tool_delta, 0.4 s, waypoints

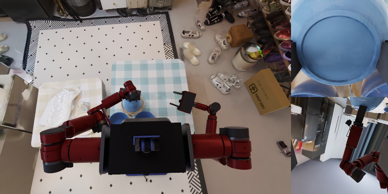R 204 1099 402, -93 9 34, -31 25 -92, 77. L -109 1186 428, 0 100 1, 99 0 -15, 71. Camera 1328, 0 94 35, 100 0 0

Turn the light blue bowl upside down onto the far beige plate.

R500500499500500500501 L497502531500499500460
